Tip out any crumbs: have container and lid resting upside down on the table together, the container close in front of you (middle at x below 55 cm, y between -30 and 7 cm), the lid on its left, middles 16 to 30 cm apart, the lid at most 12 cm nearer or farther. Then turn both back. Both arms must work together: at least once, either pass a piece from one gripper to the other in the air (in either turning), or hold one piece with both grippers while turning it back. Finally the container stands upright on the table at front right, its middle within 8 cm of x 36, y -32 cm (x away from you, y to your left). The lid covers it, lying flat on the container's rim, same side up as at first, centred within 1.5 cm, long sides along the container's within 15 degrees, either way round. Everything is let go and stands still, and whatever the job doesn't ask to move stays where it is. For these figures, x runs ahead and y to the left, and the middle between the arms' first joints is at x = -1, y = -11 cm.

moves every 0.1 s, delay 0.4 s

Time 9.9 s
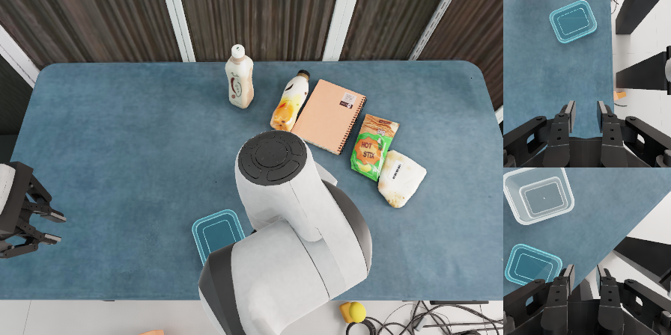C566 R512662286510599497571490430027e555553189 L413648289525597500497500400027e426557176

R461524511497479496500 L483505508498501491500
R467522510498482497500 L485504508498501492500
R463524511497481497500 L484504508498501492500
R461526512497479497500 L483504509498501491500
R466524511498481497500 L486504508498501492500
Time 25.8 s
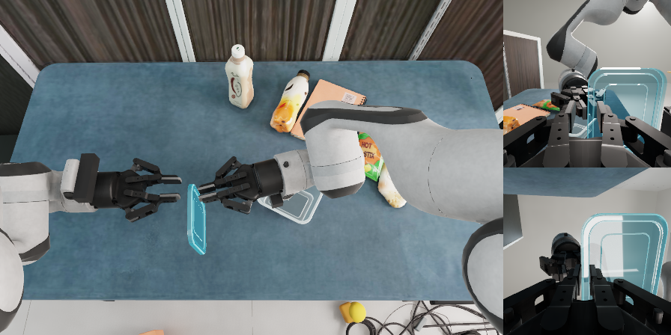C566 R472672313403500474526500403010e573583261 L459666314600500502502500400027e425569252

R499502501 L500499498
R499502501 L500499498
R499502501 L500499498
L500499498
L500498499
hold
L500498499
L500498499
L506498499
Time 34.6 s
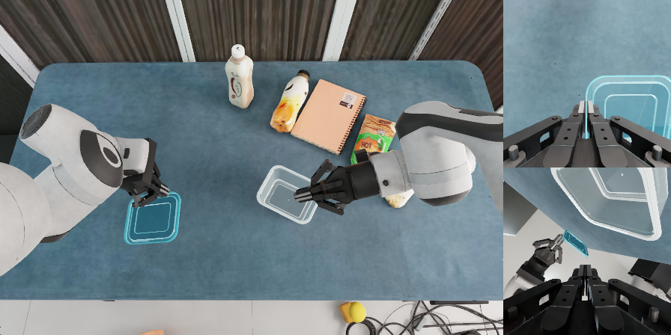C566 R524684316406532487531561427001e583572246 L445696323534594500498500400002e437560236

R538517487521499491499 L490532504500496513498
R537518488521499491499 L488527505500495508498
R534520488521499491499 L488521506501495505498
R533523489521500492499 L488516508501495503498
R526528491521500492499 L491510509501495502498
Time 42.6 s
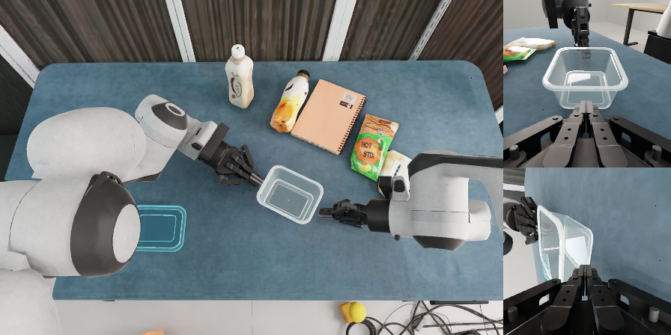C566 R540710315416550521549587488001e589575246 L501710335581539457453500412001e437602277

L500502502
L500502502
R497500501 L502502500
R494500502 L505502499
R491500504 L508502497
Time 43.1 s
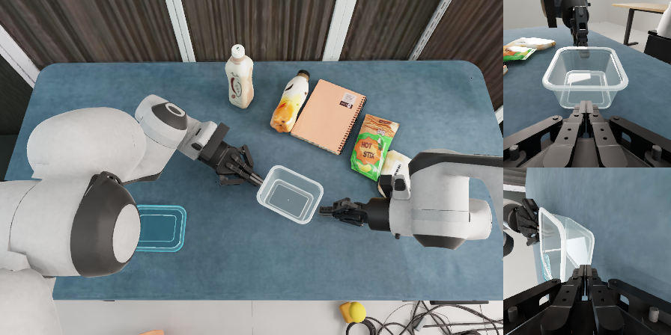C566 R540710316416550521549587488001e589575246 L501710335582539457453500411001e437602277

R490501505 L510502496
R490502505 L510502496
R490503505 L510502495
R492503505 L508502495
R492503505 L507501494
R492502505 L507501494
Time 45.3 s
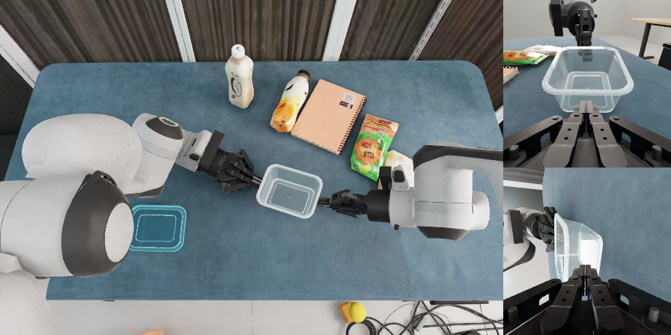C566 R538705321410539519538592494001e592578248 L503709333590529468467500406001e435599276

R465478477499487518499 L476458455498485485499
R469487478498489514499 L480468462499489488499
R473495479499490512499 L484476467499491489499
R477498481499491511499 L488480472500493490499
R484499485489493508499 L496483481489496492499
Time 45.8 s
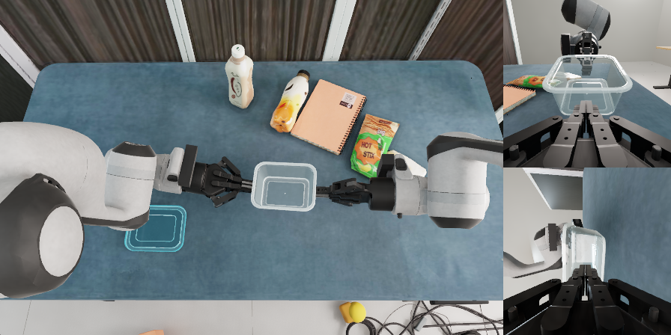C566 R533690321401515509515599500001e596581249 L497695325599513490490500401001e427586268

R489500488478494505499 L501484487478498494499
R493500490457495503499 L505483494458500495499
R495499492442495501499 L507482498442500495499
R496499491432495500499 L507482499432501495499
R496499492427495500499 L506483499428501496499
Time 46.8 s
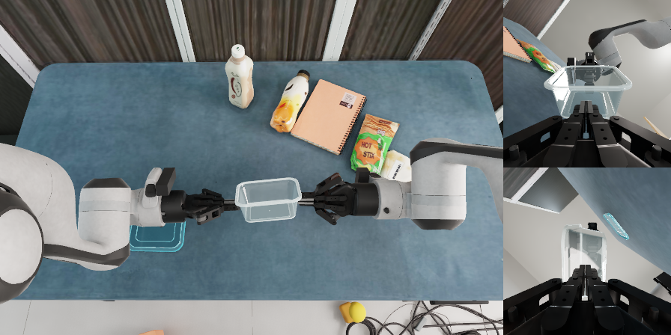C566 R524689316400500501499569427001e597587254 L488692314600502503503427432001e421581264

R495491491424497499499 L505487498425501496499
R495489491425497499499 L505487498425501497499
R495488491425497499499 L505487498424501497499
R495487491425497499499 L506487498424501497499
R495487491425497499499 L506487498424501496499
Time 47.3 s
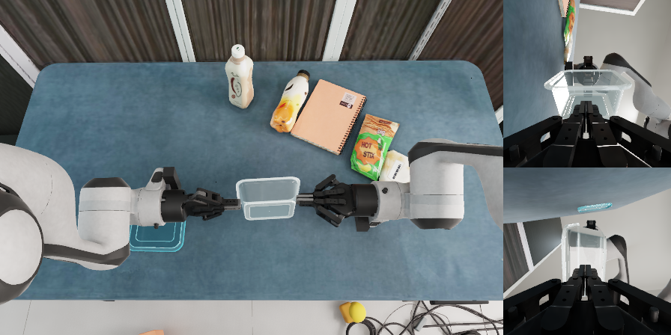C566 R525691317400499501499477403001e593588256 L489691314600501503501403522001e421581263

R495487492436497499499 L506488497435501496499
R495487492447497499499 L506488497446501497499
R488486488467499494499 L501487492466500503499
R482486483482499489499 L495487487481500508499
R472493475492499484499 L487494480491501514499
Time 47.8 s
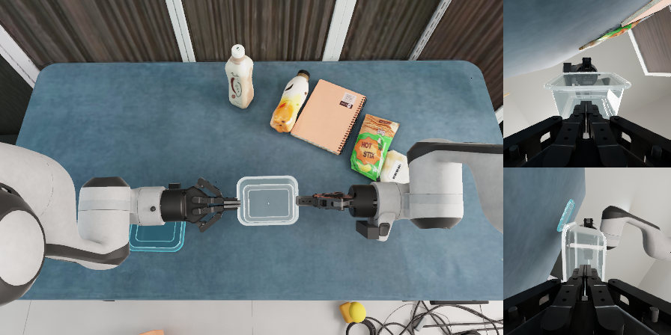C566 R524692316400500500500407464001e590587258 L488691314600502503498463593001e422581263

R465501466496499480499 L481501473495502517499
R471499467497498484499 L486499475497503513499
R475509468498498484499 L489509475498504513499
R479518471499499483499 L493519478498505514499
R484526476499500482499 L497527481498505516499
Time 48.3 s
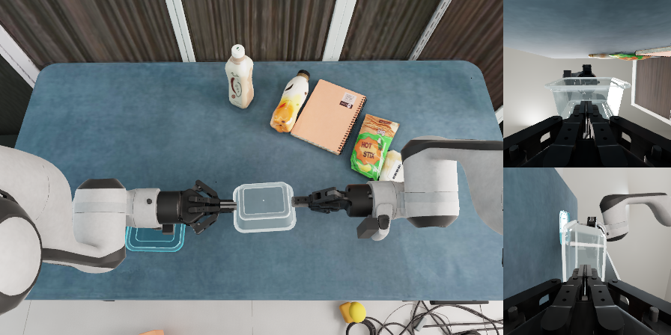C566 R521693315400507500493400498001e585584257 L485693313599510505495498600001e423578261

R486527479499499481499 L499529484498506517499
R489521482500499482499 L502523488499506517499
R490514485501498481499 L504518491499506517499
R492506487501498484499 L506510493499505515499
R492500487501498487499 L507504495499504512499
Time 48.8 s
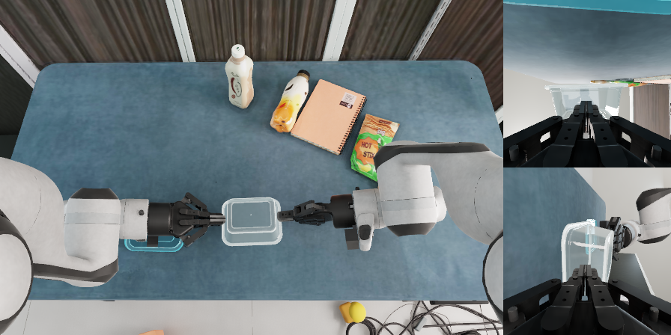C566 R514702309404529500471404500001e576577255 L479702307595530507493500600001e425573256

R500500500500500500499 L500500500500500500499
R500500500500500500499 L500500500500500500499
hold
hold
L501498500
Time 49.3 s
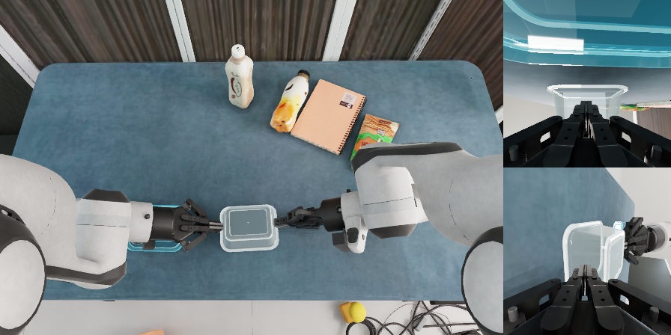C566 R513710308411545499455411498001e571576255 L477710306589544505494499600001e428573256

L501498500
L501498500
L501498500
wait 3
L500500502
L500500502
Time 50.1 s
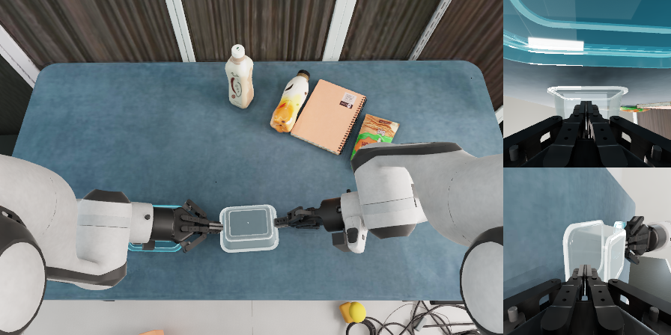C566 R513710308411545499455411499001e571576255 L477710305589544505494499600001e428572256

L500500502
L500501502
R504499500500499499499 L496500502500500501499
R508498501500498498499 L493499502500500502499
R512498501500497497499 L488499501500499503499
R516497501500496496499 L484499501499499504499
R517497499499495496499 L482498500499499505499
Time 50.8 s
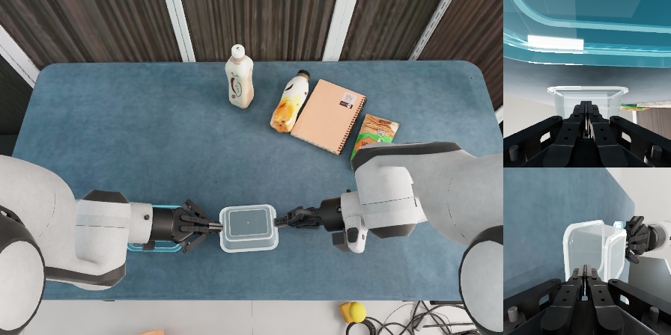C566 R513710308410545499455410499001e571576255 L477710305590544506494500600001e428572256

R517496498499495496499 L482498499499500505499
R515496497498496496499 L484497498499500506499
R515496496498496496499 L484496497499501506499
R515495496497496496499 L484495497499501506499
R515495496497496496499 L484494496499501506499
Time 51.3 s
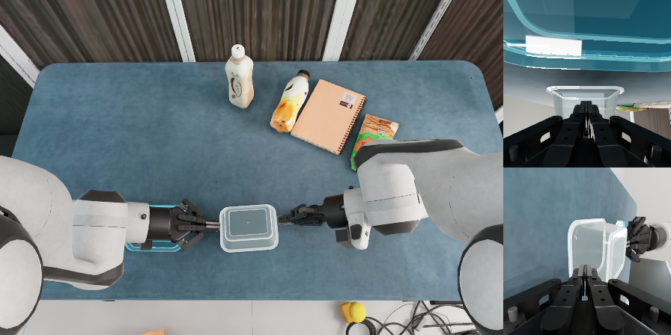C566 R515710310411546498454411496001e571576255 L474710306590544507492499600001e427572256

R512495496497497496499 L485493496499501506499
R510495496497498496499 L488493496499501506499
R508495495497498497499 L490493495498501505499
R507495495498498497499 L491494494498502505499
R507495495498498497499 L492494494498502505499
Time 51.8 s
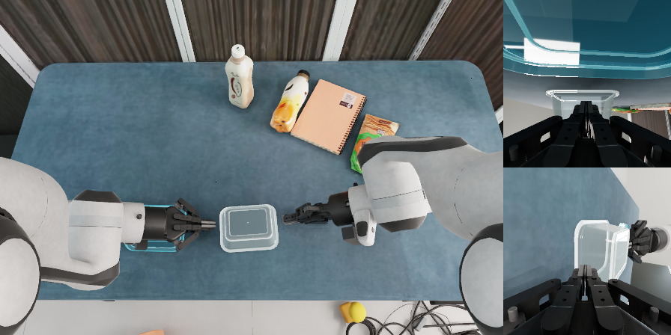C566 R518710310412547496453412495001e571576255 L472711307589545508491499600001e427572256

R507495495498498497499 L492494494498502505499
R507495496498498497499 L493493495499501504499
R505494497 L495494495
R503494498 L498496495
R501496498 L500499496
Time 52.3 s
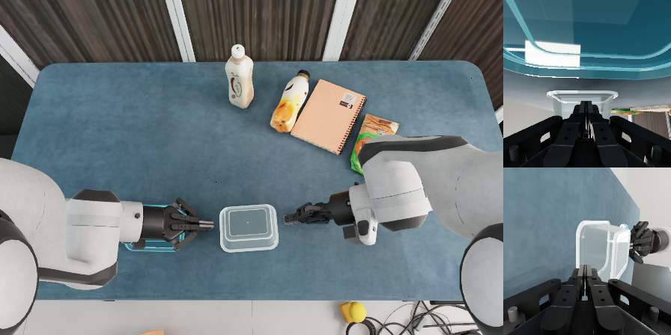C566 R519710310413548494452412495001e571576255 L470710307588547508492499600001e427572255

R500498497 L501502498
R500500496 L501503500
R500501495 L501503501
R500501496 L501503502
R500501497 L501503502
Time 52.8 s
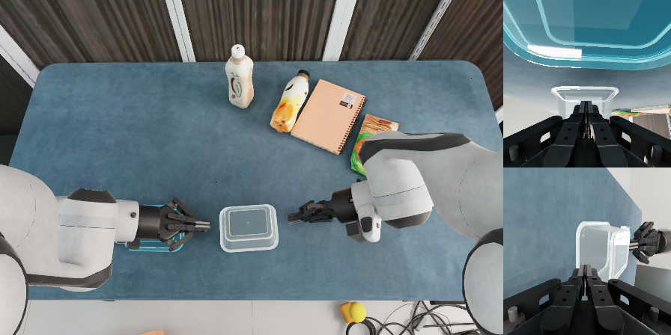C566 R520709311414550493450414495001e571575254 L469708306586550507492500600001e427569252

L501503502
L501503502
L501503502
L501503502
L501503502
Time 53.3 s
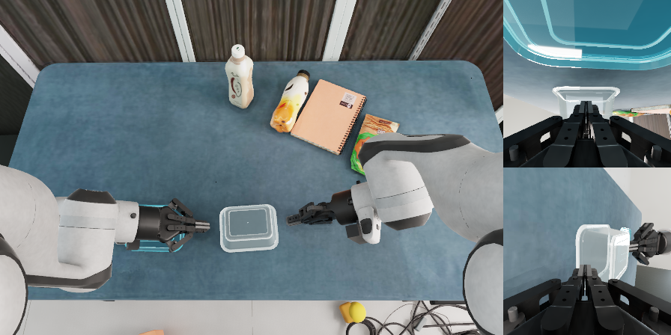C566 R520709309414550492450413496001e571574254 L469708305586550507492500600001e427569251

L501503502
L500503502
L500503502
L500502501
hold
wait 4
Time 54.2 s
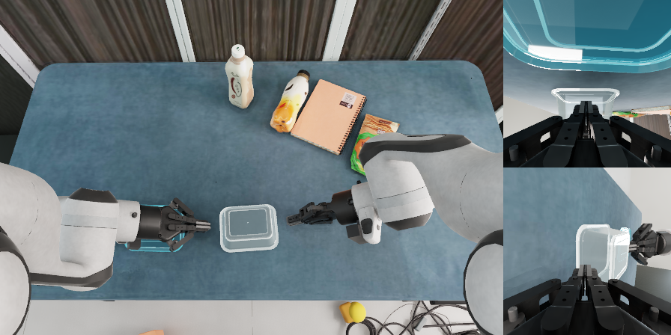C566 R521709309414550492450413496001e571574254 L469709306586550506493500600001e427570252

R495501500 L504499500
R491501500500501500499 L508500501
R490502500 L510500501
R489502500 L510501502
R488502502 L511501503
R487503503 L512501504
R486503504501503499499 L514500504
R485503503501503499499 L515500505
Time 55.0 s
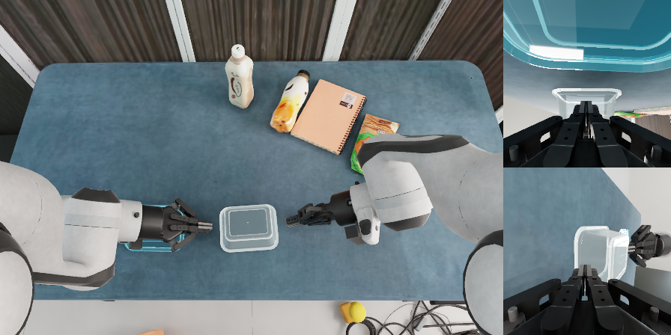C566 R519709308414550491451413495001e571574254 L470709305586550505494500600001e428570253

R484503503501503499499 L515500506
R485503503 L514500506500497499499
R488502503 L510500505500497499499
R489502504 L509501506500497499499
R489502504 L509501506499496499499
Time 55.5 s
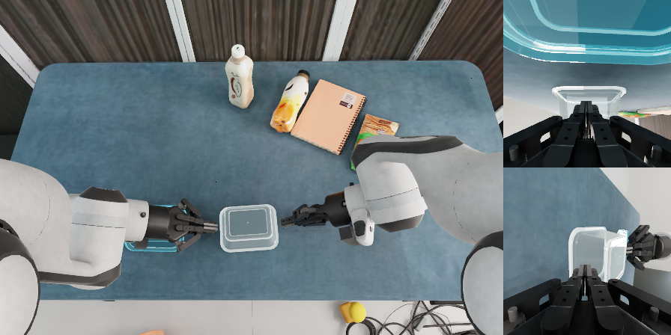C566 R516709308413549492451413495001e570574254 L474709305586550504496500600001e429570253

R490502504 L510501506499496499499
R490502503 L510501506499496500499
R491502503 L508501506499496500499
R492502503 L508501506499496500499
R492502503 L508501505499496499499
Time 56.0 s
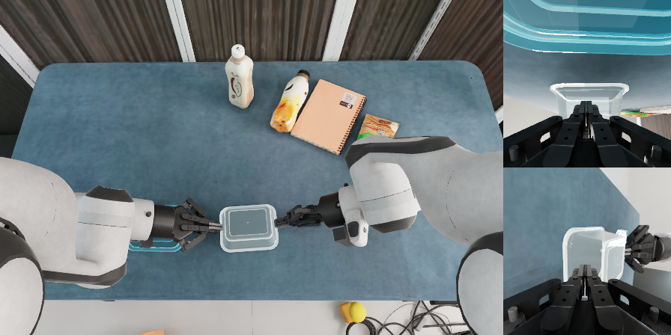C566 R513709308413549492451413495001e569574254 L476709305587550503497500600001e430570253

R492502503 L508500505499496499499
R492502503 L508500505499496499499
R492502502 L508500505499496499499
R492502501 L508500503
R492502500 L507500501
R492502499 L507500501
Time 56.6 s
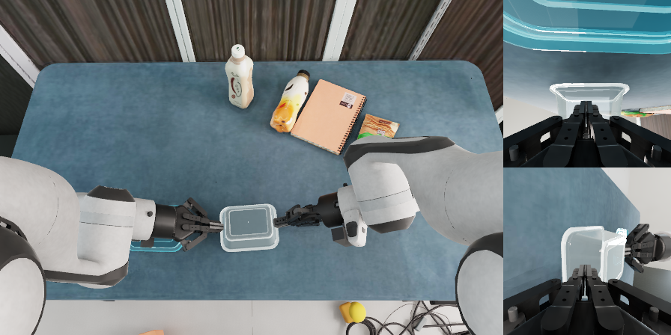C566 R512709308413550493451413495001e569574254 L477709305586550504496499600001e430570253

R492502499 L507500500
R492497498499500506499 L507495501500500494499
R492491498498501511499 L508490501500500488499
R494480497498501517499 L510478501501501483499
R496470497498501521499 L511468501501502479499
R503460495498502523499 L518457499502503478499
R509453494498502523499 L524449497503503478499
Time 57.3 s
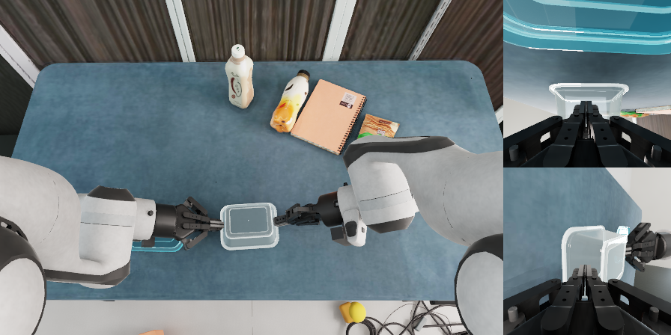C566 R513709309414550494450413496001e569574253 L477709306587550506494500600001e430570253

R519456492499501522499 L533451493503504479499
R527461490499501520499 L540455490503504480499
R526471488499499515499 L537463490503503484499
R530480486499498515499 L540472489503502484499
R533486484499498515499 L542479487503502484499
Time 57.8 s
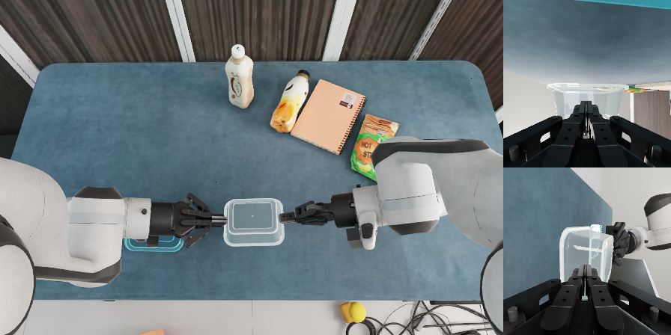C566 R516698308405530497470405498001e574574252 L481699307595530506493502600001e427571254

R530491486499497514499 L538485487503501485499
R529498488499497513499 L536490487502501486499
R526505490499497513499 L534494488502501487499
R516508494510496511499 L524494492513501490499
R509510498522495508499 L516493496525501492499
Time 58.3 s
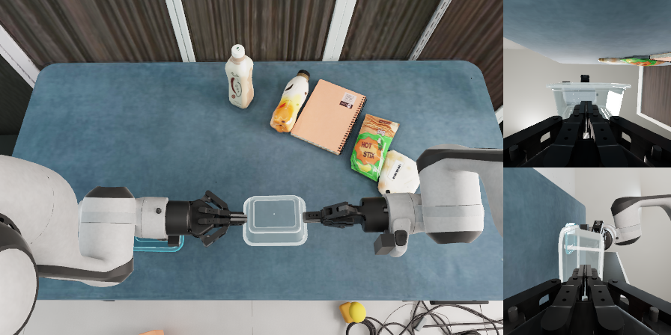C566 R529687305401513500487401499001e582574249 L494690305599513502497501600001e427572255

R502510500541495506499 L510492499545501495499
R499509501556494504499 L506490500559501496499
R498507501566495504499 L506490499569501497499
R498506502571495503499 L506489498573502497499
R498507502572495503499 L506490497575502497499
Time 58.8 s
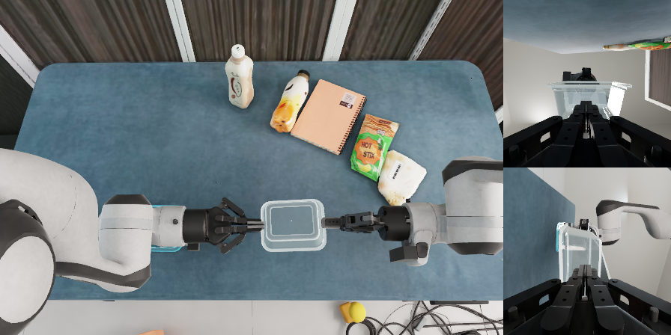C566 R537686301400504502496401485001e588576249 L502690301600504502499487599001e428576259

R497508502573496503499 L506490497576502498499
R497508502573496503499 L506490496576502498499
R496508502573496503499 L506490496576502498499
R496508502573495503499 L506490496576502498499
R495507501573495503499 L506490496576502498499
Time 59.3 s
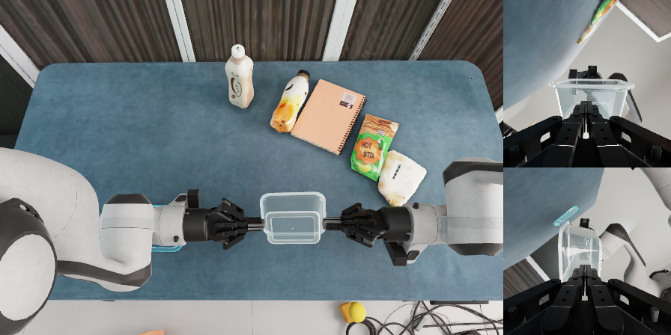C566 R538686301400503501498449414001e590577248 L502690302600503502502416554001e428576260

R495507501573495503499 L506491496576502498499
R495506501573495503499 L506491496576502498499
R495506500573495503499 L505491496576502499499
R495507499574495504499 L505491496577502499499
R495507499562495504499 L505491496565502498499
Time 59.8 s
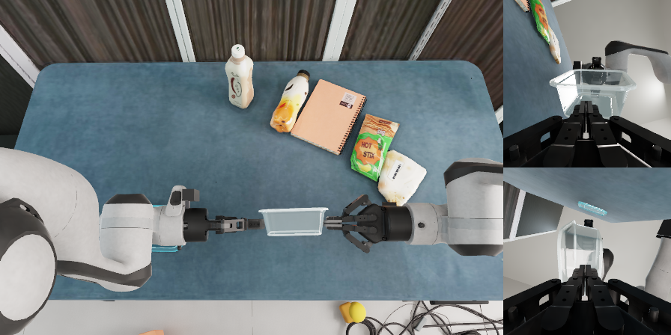C566 R538686302400503502500543410001e594578246 L502690302600503502504408460001e428576260

R495507499551495504499 L505491496554501498499
R504508497531495498499 L514491494534502502499
R514508495517495492499 L523491492519501506499
R527512492507496488499 L537496489509501509499
R537513489503496485499 L547498485505501511499
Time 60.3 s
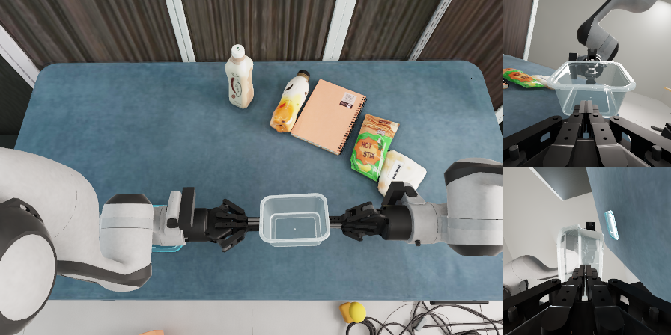C566 R538686302400502502502598480001e597578245 L502690302600503502503477403001e429576260

R535511488501496487499 L545496483504502509499
R531519488500496487499 L541504483504502509499
R525528488500496487499 L535512484503501509499
R517530490499496488499 L528513487503501508499
R510533491499496489499 L522517489503501508499
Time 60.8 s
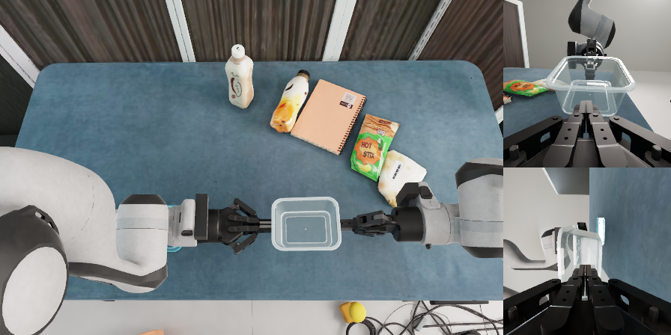C566 R546689301401513502513599500001e598577242 L510694302599511503503497400001e433575259

R505532492499496489499 L517518492503501507499
R501531493499496490499 L514519495503501507499
R497524493499496493499 L511514497502501504499
R496521493498496493499 L510512499502501504499
R496520493498496493499 L510510500502501503499
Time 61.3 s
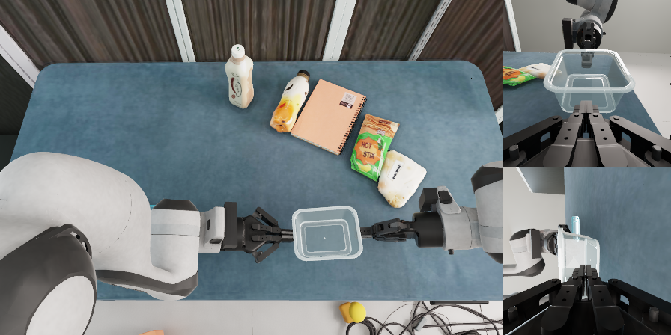C566 R557697299405530502530595501001e597575240 L520701298597525502502498400001e440574257

R496519493498496493499 L510509500503500504499
R496517493498496493499 L511508500503500503499
R495514493498496495499 L511506500503501503499
R495512493498497495499 L510505500502501502499
R495511493498497495499 L510505501502501502499
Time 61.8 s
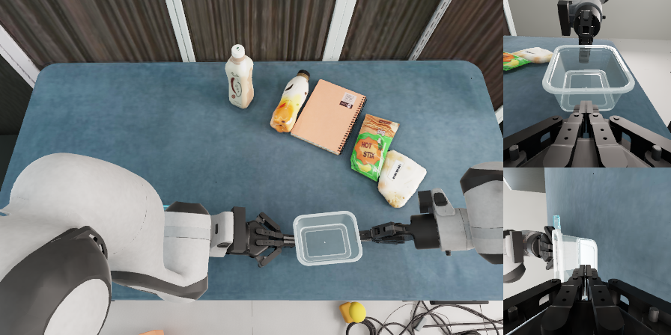C566 R558705299409540502540591501001e596575241 L521707296594533502502498400001e443575258

R494511493498497494499 L510505501502501502499
R494508493498497496499 L510503501
R494504493498497498499 L510500501
R493501493498497500499 L509500501
R493501493498497500499 L509500501
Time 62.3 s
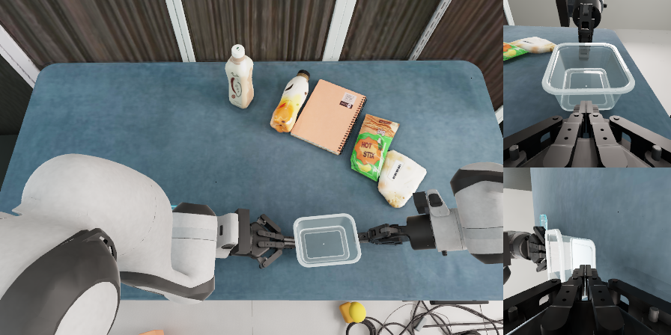C566 R559710299412547501547588501001e595575242 L521711296592539502503498400001e445576258

R493501493498497500499 L509500501
R493501493498497500499 L509500501
R493501493498497500499 L509500501
R493500493498497500499 L508500501
R498500493498497500499 L503499500
R503499493498497500499 L498499500
R513498493498497500499 L489498500
R522497494498497500499 L479497500
R525483496498497500499 L463487503502501503499
R526469501 L448478505502501507499
R520459505496499501499 L440470507501502512499
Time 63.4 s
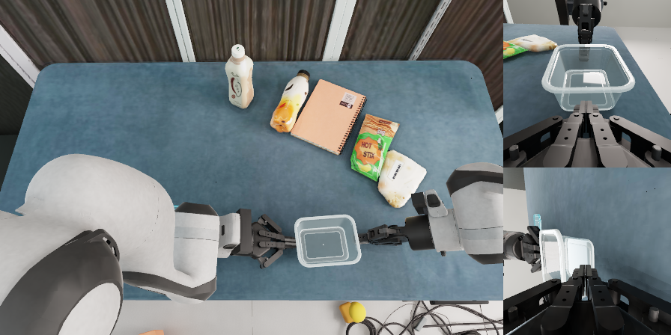C566 R559711298413550501550587501001e594575242 L522712296592540502502499400001e445576258

R514455507492500501499 L438464508501501516499
R510461506490500500499 L447464506501501516499
R505465506485500501499 L451466504501502517526
R500467508481500501499 L451470502501502518526
R498473508481500501499 L454476501501502517525
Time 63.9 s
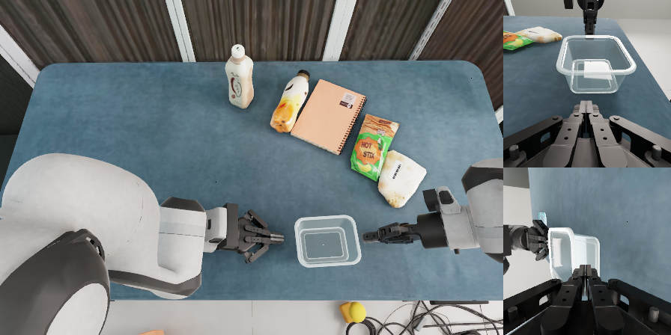C566 R564704298413549500549587501001e593572240 L511711300589546501502499400001e443573256

R494474511479500501499 L451477503501502517514
R491474512478500502499 L450479504500502518500
R491477510479500502499 L453481503500502517500
R489478511479500501526 L452481505500501518500
R486479511478500501526 L451481505501501519500
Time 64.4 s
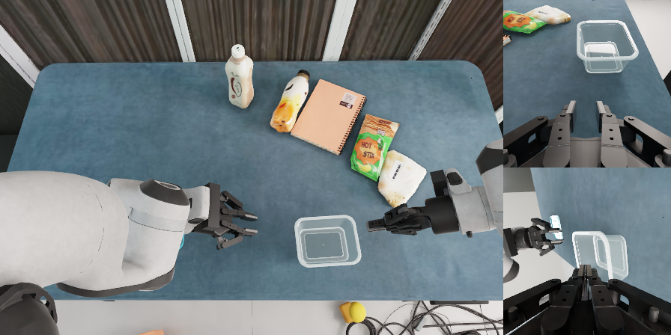C566 R562691302412547495547587486001e588568236 L496703305577564501502500400026e440564243

R487482510480500501524 L455483504501501517500
R484483511479501501511 L453483505501501517500
R481484512478501502500 L451484505500501518500
R483486511480502502500 L454486505500501517500
R479487513479502503500 L453487507500501518500
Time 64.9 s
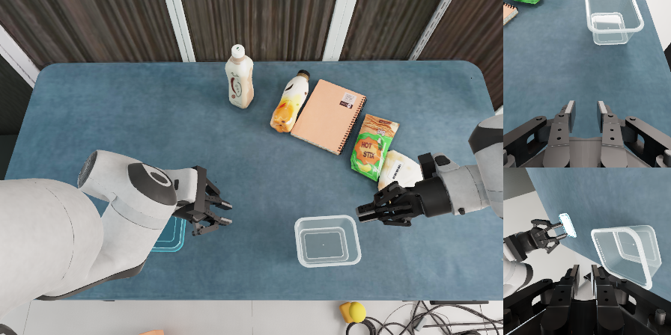C566 R555682306410541486543583464021e585567238 L481698311561579500500500400027e438560236

R476489515478503504500 L452488510500501519500
R478491515480503504500 L455490509500501517500
R475494516479503504500 L454493511501501517500
R473496516478503505500 L451496512501501518500
R476498515479503505500 L455498510500501517500
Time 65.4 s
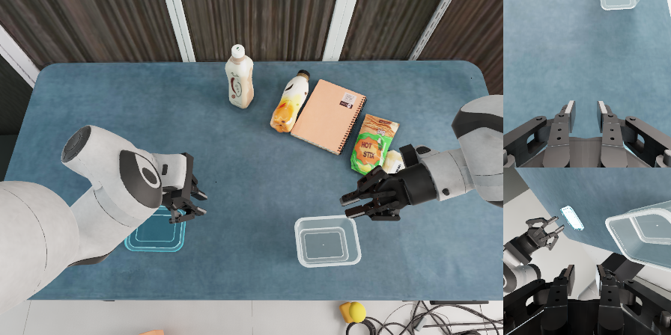C566 R546676307409537479542572445027e582567240 L466695316543590500499500400027e437558232

R471499515477504506500 L458506510500500519500
R467500516474504506500 L460514510500501522500
R462501515471504506500 L469521507500500521500
R459502515470504506500 L478525504499500518500
R472503513478502505500 L486520502499500512500
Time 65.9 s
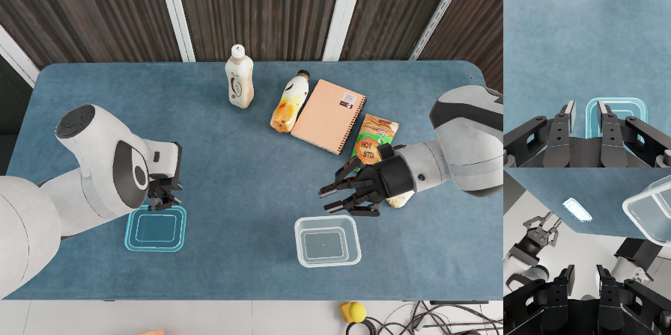C566 R534672309408530474539558429027e580568243 L451694321523597500497501400027e436558232

R475504512479502505500 L488513501499501507500
R479504513480503505500 L487506501499501504500
R479504513480503505500 L485501500500500503500
R486504512485502505500 L485499500500500503500
R487505512485502505500 L486499499500500503500
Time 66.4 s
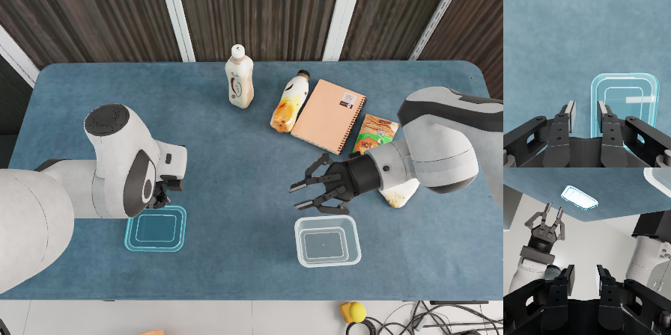C566 R519671311406518472533536413027e579571248 L445700324503600500497500400027e437560236

R490505512485502504500 L489499498
R491504512485502504500 L493499498
R491504512486502504500 L497499497
R493504512487502504500 L500499497
R493504511488501504500 L500499497
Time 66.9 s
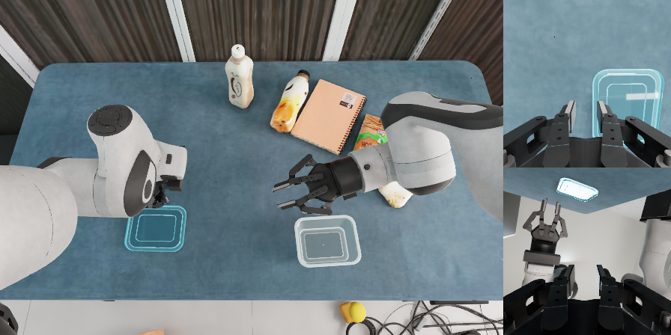C566 R511672311405511472530521407027e578574251 L443701324501600500497500400027e437561238

R494504511488501504500 L501499497
R493504511488501504500 L501499497
R495504511490501504500 L501499497
R498504511492501504500 L501499497
R501503511494501504500 L501499497
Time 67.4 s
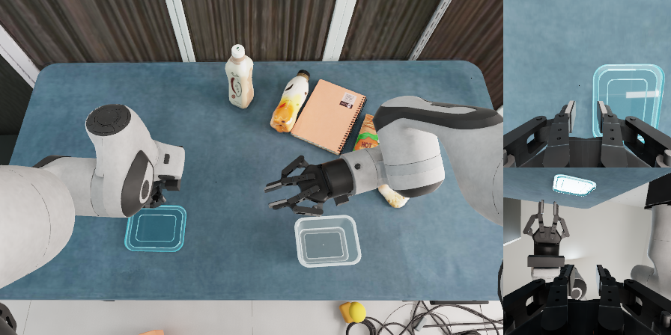C566 R507672311404506473527509404027e578576253 L442701324500600500497500400027e437561238

R503503511495500503500 L501499498
R503502511496500503500 L501498499
R503502511496500503500 L501498499
R503503510497500503500 L500498499
R503504507498500502500 L500498499
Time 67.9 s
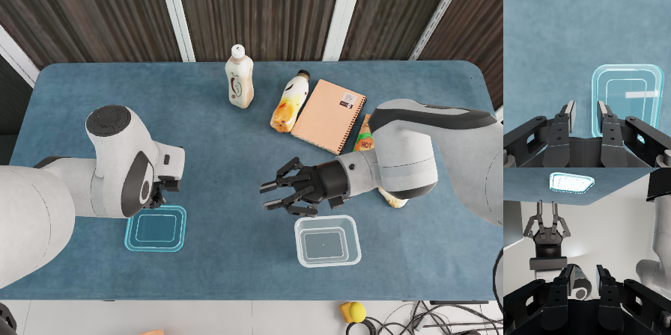C566 R504672311403503474526503404027e578577254 L442701324500600500497500400027e437561238

R503504503
R502502500
R502500498
R501498498
R501497498
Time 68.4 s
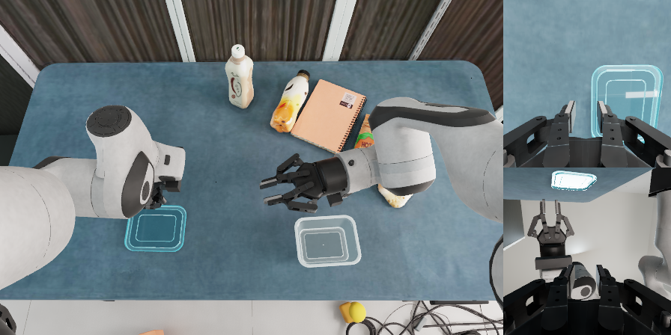C566 R505673314403500474526500403027e579579256 L442701324500600500497500400027e437560238

R501497497
R501498497
R501498497
R501498497
R501498497
R501498496
R501499496
R500500496
R500501496
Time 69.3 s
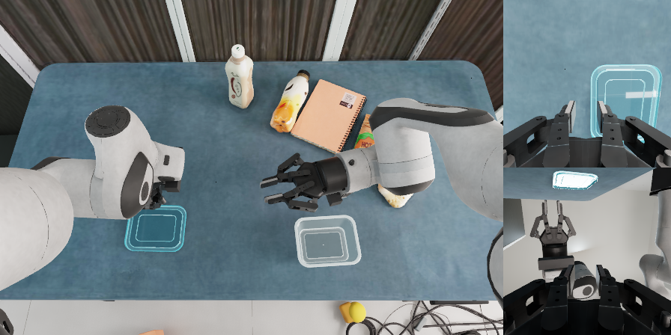C566 R505673315403499474526500403027e579581257 L442701324500600500497500400027e437560237

R499502496
R499502497
R500502499
R500501500
hold
